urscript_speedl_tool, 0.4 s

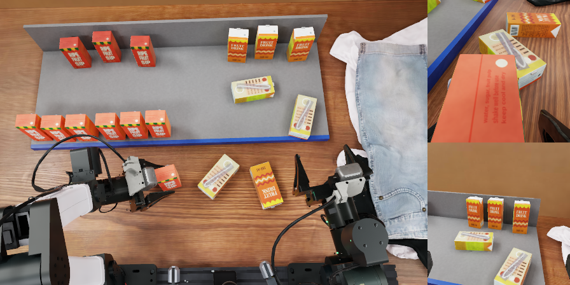R 203 702 201, -20 2 98, 98 0 20, 93. L -126 841 180, 89 38 25, 28 -3 -96, 60. Camera 901, -2 95 31, 100 2 0

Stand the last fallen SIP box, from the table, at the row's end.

speedl(in_tool([0.000, 0.000, 0.000, 0.00, 0.00, 0.00]), a=5) # right
rq_move(1) # right
speedl(in_tool([0.005, -0.027, -0.020, 0.02, -1.24, -0.24]), a=5) # left
rq_move(67) # left
